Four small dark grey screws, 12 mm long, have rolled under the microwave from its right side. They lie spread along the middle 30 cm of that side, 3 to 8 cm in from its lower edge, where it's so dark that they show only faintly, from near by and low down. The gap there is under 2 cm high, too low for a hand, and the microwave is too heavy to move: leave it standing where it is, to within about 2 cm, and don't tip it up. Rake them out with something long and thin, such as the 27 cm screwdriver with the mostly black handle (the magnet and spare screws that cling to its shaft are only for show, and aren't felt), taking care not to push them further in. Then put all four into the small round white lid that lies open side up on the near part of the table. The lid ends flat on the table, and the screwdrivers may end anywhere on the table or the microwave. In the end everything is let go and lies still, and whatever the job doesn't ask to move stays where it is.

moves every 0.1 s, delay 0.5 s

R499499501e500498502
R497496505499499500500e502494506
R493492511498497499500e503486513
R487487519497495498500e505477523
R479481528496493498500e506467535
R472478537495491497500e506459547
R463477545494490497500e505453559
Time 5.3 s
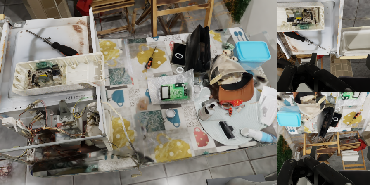C563 R596583331494587549401499489089e597540181 L396584314498587549400502492088e422540166

R453478553492488497500e502450571
R442481559491486497500e498449582
R431486564490484496500e493452593
R420492566489482496500e487457601
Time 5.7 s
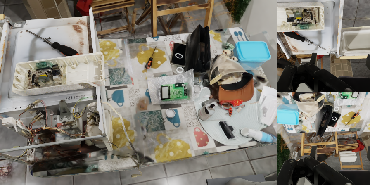C563 R593580335493588548401500486089e598536185 L396584314498587549400502492088e422540166

R409500567488480497500e480464608
R398508565488479497500e473474612
R388517562488479498500e466484614
R380527555487478499500e459496613
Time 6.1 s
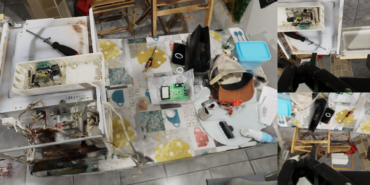C563 R579574348491590543403503475089e599524202 L396584314498587549400502492088e422540166

R374536547487478500500e453507611
R371543538487478500500e448519605
R371550528487479501500e444529599
R373555518487479502500e442538590
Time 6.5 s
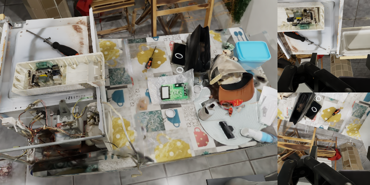C563 R553575365488593533410503457089e595514228 L396584314498587549400502492088e422540166

R378558508487480503500e441546580
R386559500487482503500e442551570
R396558493488484503500e445554559
R406555488489485503500e449555549
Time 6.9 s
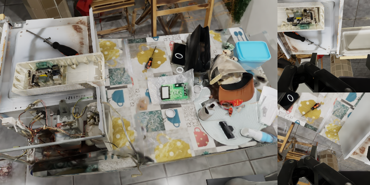C563 R516587376483597520421499439089e583515257 L396584314498587549400502492088e422540166

R418550485490487503500e454554540
R431543484491489503500e461550532
R444535486492491503500e468544525
R457525489493493503500e475536519
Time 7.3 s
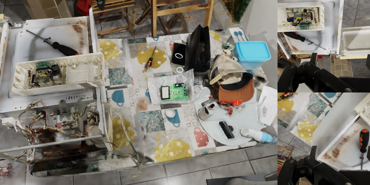C563 R480607375479598505434490426089e567526278 L396584314498587549400502492088e422540166

R471514494495495503500e483527513
R483503498496496502500e490517508
R491496500497497502500
R495493500498498501500
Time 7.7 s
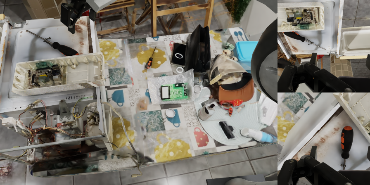C563 R456625369478597494444482420089e554539288 L396584314498587549400502492088e422540166

R496493499
R497495499
R497496498
R498497499
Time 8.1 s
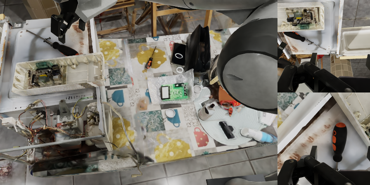C563 R448632367477597489447478418089e549546292 L396584314498587549400502492088e422540166

R498498500
hold
hold
hold
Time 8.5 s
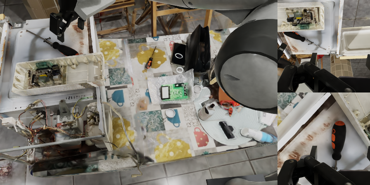C563 R447630367476596488448477418089e549547292 L396584314498587549400502492088e422540166

hold
hold
hold
R499507499500500500488
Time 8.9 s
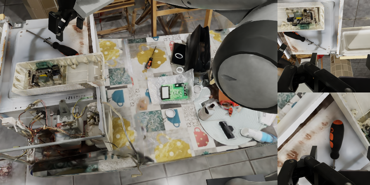C563 R447630367476596487449476418089e548547293 L396584314498587549400502492088e422540166

R497515498500500500488
R494524496500500500476
R492530496500500500485
R490532497501500501477
R490531499502500501486
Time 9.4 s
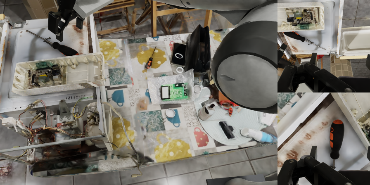C563 R447630367476596487449476418088e548548293 L396584314498587549400502492088e422540166

R492523501502500502494
R494519501
R495515501
R495513501
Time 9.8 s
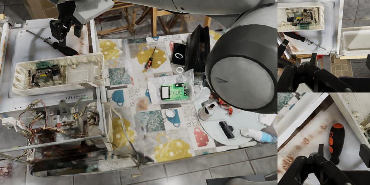C563 R446636365477596485449475418064e547550293 L396584314498587549400502492088e422540166

R496511500
R496511500
R496511500
R496511500
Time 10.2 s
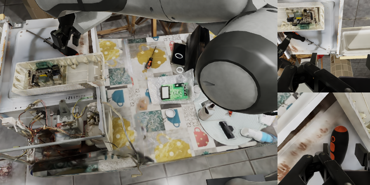C563 R444644364477596485449475417053e545553294 L396584314498587549400502492088e422540166

R496511500
R497509501
R498506501
R498504502
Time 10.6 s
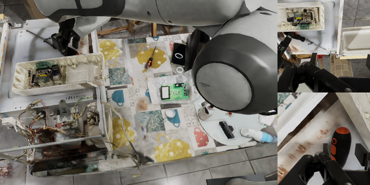C563 R443647364477596485450475417053e544555295 L396584314498587549400502492088e422540166

R498502502
R498501502
R498501502
R498501502
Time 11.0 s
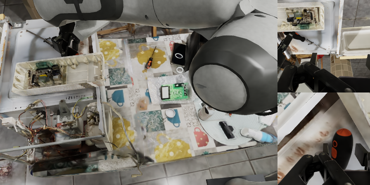C563 R442649363477596485450475417053e543556295 L396584314498587549400502492088e422540166

hold
R501502499
R502501498
R502500498
R502498498
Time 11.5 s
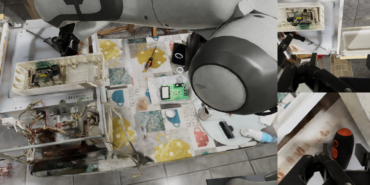C563 R442650364476596485450475417053e543556295 L396584314498587549400502492088e422540166

R502497499
R502497499
R502497499500500499460
R502497499500500499460
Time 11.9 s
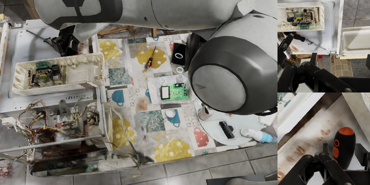C563 R441651364475596487449475417053e543556295 L396584314498587549400502492088e422540166

R502498499500500499460
R502499499500500499460
R502501499500500499464
R502500500500500499464
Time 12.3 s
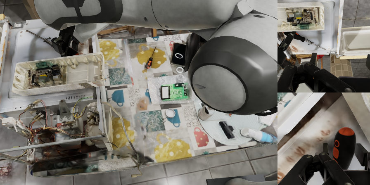C563 R441651364475596487449476417052e543556295 L396584314498587549400502492088e422540166

R502500500500500499464
hold
hold
hold
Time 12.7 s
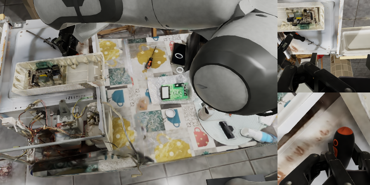C563 R441650364475596487450476417036e543555295 L396584314498587549400502492088e422540166

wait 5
R503489502
R506478503
R512457507
R516439511500500501490
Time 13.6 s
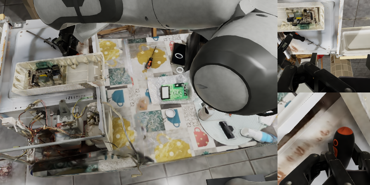C563 R441650364476596487450476417036e544555295 L396584314498587549400502492088e422540166

R525442515502495502490
R531453518503490502490
R534469518503486502490
R537486518504482502490
R537495518504480503490
